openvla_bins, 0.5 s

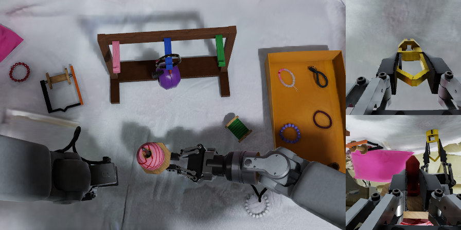R -34 113 1154, -93 -3 35, -15 94 -29, 16. L -203 172 1202, 3 17 98, 13 98 -18, 32. Camera 1229, 0 -32 -95

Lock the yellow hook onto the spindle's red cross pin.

128 128 128 128 128 128 0 129 124 118 128 128 129 0
